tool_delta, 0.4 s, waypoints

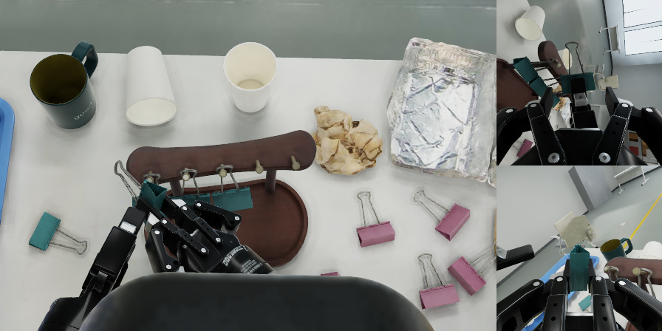R -111 902 288, -73 7 68, 62 49 61, 21. L -133 883 252, 30 32 90, 29 -93 23, 68. Camera 1149, 0 94 35, 100 0 0

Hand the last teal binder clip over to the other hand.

R507515487496508519479 L520486497489491532501
